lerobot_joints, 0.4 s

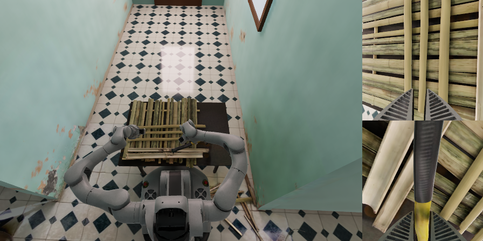R joints 21 -35 -108 -102 -9 -42 78, 554 -158 88, 18 -22 -96, 88 48 6, 24. L joints 2 73 73 -122 1 45 -55, 608 270 162, 49 -9 -87, -87 0 -49, 18. Camera -122 -40 1408, 55 -1 -83, -2 -100 0
{"right_j1.pos": 20.9, "right_j2.pos": -34.7, "right_j3.pos": -107.5, "right_j4.pos": -102.3, "right_j5.pos": -9.5, "right_j6.pos": -42.4, "right_j7.pos": 78.2, "right_grip.pos": 20, "left_j1.pos": 1.7, "left_j2.pos": 73.3, "left_j3.pos": 73.2, "left_j4.pos": -122.4, "left_j5.pos": 0.6, "left_j6.pos": 45.4, "left_j7.pos": -55.2, "left_grip.pos": 15}

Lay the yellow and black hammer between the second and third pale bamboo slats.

{"right_j1.pos": 21.6, "right_j2.pos": -18.7, "right_j3.pos": -108.6, "right_j4.pos": -89.8, "right_j5.pos": -0.9, "right_j6.pos": -57.7, "right_j7.pos": 78.3, "right_grip.pos": 4, "left_j1.pos": 1.7, "left_j2.pos": 73.3, "left_j3.pos": 73.2, "left_j4.pos": -122.4, "left_j5.pos": 0.6, "left_j6.pos": 45.4, "left_j7.pos": -55.2, "left_grip.pos": 16}
